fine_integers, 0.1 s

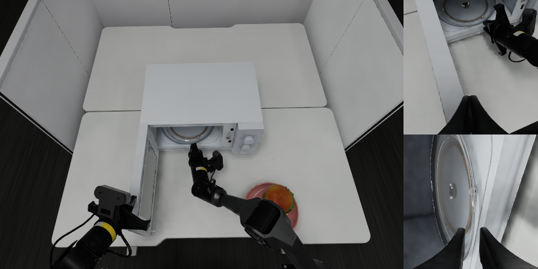R 472 55 79, 89 17 -41, -41 -8 -91, 14. L 217 219 305, 67 -23 -71, -32 -95 0, 0. Camera 58 17 995, 46 1 -89, -2 -100 -2
47203,5495,7872,-16306,13438,-8736,1380,21733,21920,30485,27566,-4530,11381,0

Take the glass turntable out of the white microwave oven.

47585,5624,7683,-16294,13421,-8742,1486,21743,21906,30448,27584,-4540,11369,0
